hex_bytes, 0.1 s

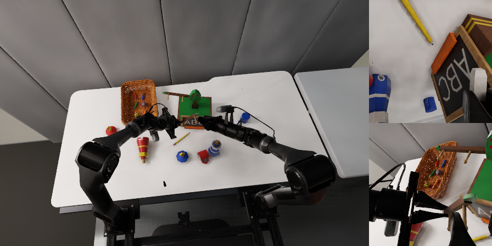R 71 760 421, -73 36 58, 66 60 45, 31. L -44 848 443, 50 79 36, -30 -24 92, 9. Camera 982, -1 88 47, 100 1 0

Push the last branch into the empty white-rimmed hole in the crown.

803802852800800800AE17E98028067F57F77DEFFF
